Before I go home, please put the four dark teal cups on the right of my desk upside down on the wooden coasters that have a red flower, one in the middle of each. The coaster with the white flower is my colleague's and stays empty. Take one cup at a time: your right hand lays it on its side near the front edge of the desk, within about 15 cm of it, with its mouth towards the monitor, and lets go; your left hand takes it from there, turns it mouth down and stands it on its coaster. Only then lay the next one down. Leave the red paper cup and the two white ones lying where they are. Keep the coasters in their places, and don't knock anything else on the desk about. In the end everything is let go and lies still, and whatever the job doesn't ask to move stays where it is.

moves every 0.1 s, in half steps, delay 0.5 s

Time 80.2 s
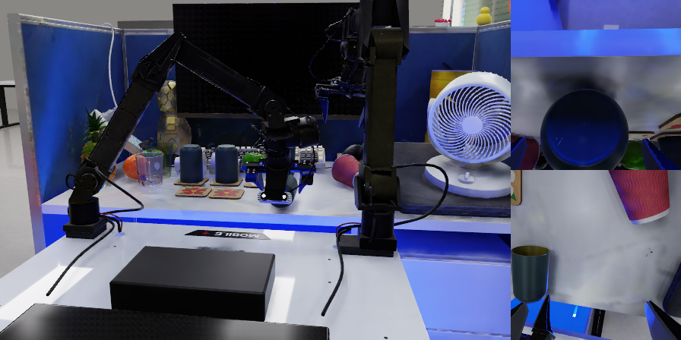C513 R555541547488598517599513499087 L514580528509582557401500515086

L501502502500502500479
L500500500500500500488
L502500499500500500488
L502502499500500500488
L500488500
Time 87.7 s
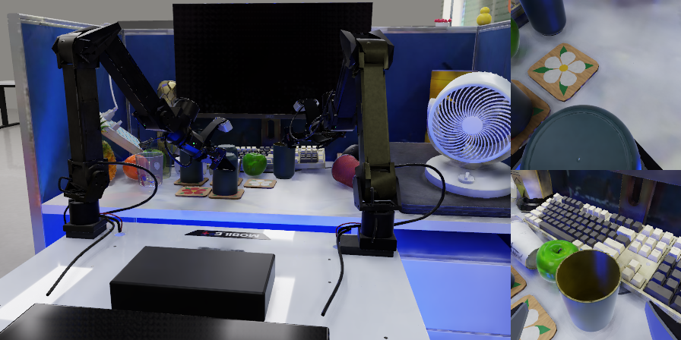C513 R527559594447534578583500556087 L481571558572557539548501412067

L503502497
hold
hold
hold
R491512511 L499500498500502500515
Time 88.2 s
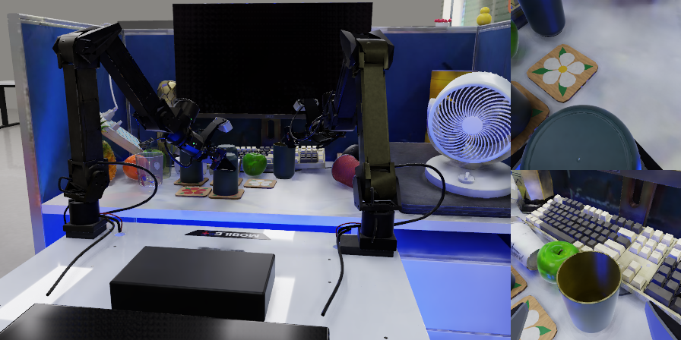C513 R527558594447534578582500557087 L482571557573557539547500412067

R484524522 L499500498500502500515
R480534530 L500500500500500500511
R479534532
R480530534 L491492499
R480530534 L485482494
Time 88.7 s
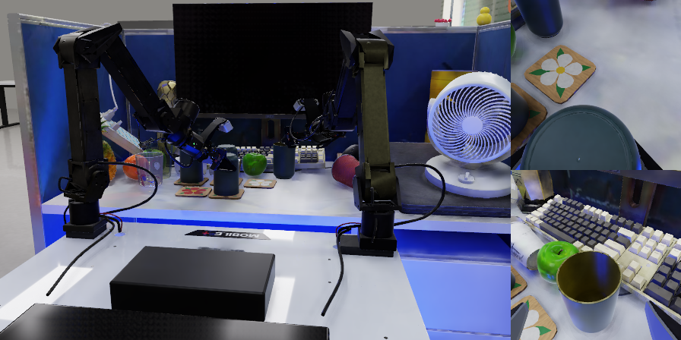C513 R527558594447534578582500557087 L482571557573556538546500411068

R481528532 L478472490
R483526531 L475468487
R487520525 L474466483
R489514518 L474466483
R494506513500502500467 L475466483502508508500
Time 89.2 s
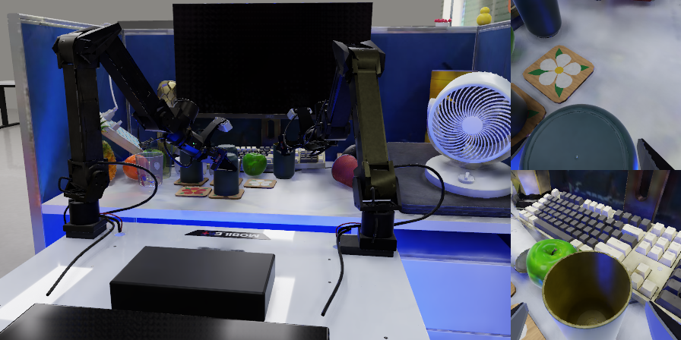C513 R522567601446534577582500557087 L481569557574556538546500411080

R497504509500502500467 L476466485507514515500
R500502506500502500479 L478464484514522523500
R499504503499502498487 L475466483516528529500
R499504503499502498487 L475466483517530532507
R499504503499502498487 L475466483519532532507
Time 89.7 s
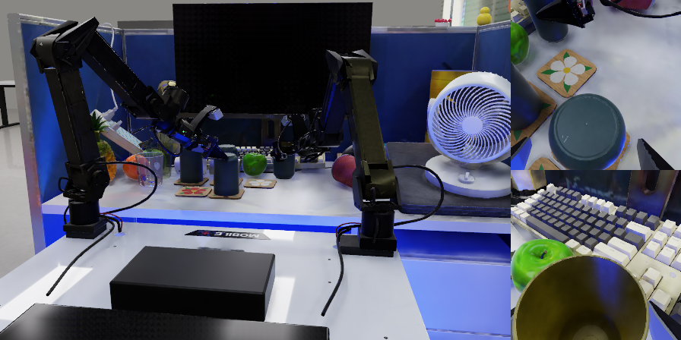C513 R519571605446534577582500557075 L475561554573557538546501411080

R501490502 L475468483515526527505
R500476500 L474470485512522523500
R501468497 L482482489507512515500
R502464499 L489494493502506508500
R502466499 L495500497
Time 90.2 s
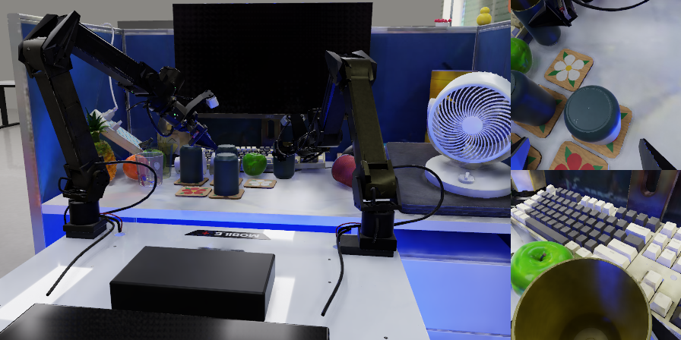C513 R519571606446534577582500557068 L471552551569565532528518406084

R502478499
R502478499
R504476499
R504472499
R503474497
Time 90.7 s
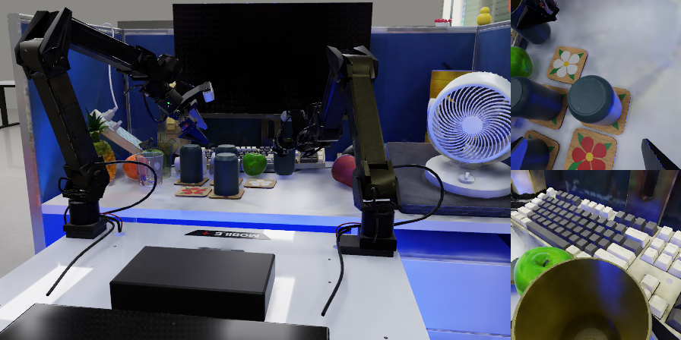C513 R519567605447535577582500557068 L467548549565571529513527404086

R503478497
R504484499
R502490499
R502492499
R502492499
